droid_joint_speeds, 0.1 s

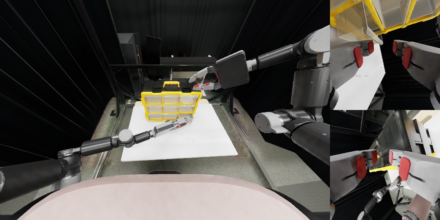R joints -23 83 -103 81 57 -98 -114, 590 -185 341, 39 69 -61, -30 -53 -79, 46. L joints -112 -90 166 -75 -104 -8 7, 466 -172 119, 43 -89 -12, -23 -24 94, 60. Torso joints 23. Base. Camera 78 -1 678, 66 -1 -75, -1 -100 0

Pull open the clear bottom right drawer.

[0.00, 0.00, 0.00, 0.00, 0.00, 0.00, 0.00, 0.52, 0.04, 0.05, 0.03, -0.14, -0.49, -0.06, 0.54, 0.39, 0.000, 0.000, 0.000, 0.00]
